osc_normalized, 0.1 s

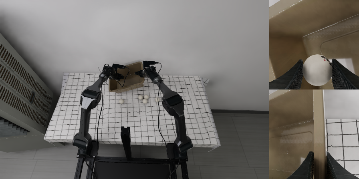R 526 -60 165, 55 17 -82, 10 -99 -13, 13. L 538 148 88, 39 -13 -91, -20 -98 6, 38. Camera -199 -10 1053, 55 1 -84, 3 -100 1

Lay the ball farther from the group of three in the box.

[0.000, 0.000, 0.000, 0.000, 0.000, 0.000, 1.00, 0.023, -0.012, -0.035, -0.001, -0.001, 0.004, 0.34]
